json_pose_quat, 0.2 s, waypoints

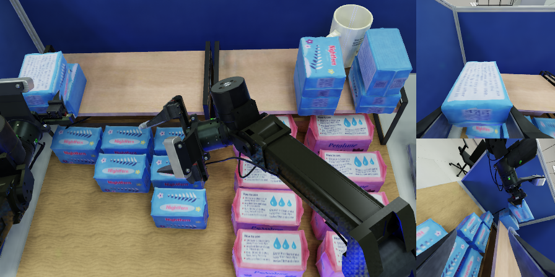R 396 155 224, -9 95 -29, 59 29 75, 88. L 487 390 274, 99 6 -14, 7 -100 1, 72. Camera 5 -5 859, 54 8 -83, 5 -100 -6
{"right": {"position": [0.396, 0.155, 0.224], "rotation": [0.222, -0.226, -0.771, -0.553], "gripper": 0.088}, "left": {"position": [0.487, 0.390, 0.274], "rotation": [0.019, -0.753, -0.028, -0.657], "gripper": 0.072}}

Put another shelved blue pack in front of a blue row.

{"right": {"position": [0.395, 0.155, 0.224], "rotation": [0.222, -0.225, -0.771, -0.553]}, "left": {"position": [0.449, 0.351, 0.281], "rotation": [-0.077, -0.778, 0.028, -0.623], "gripper": 0.031}}
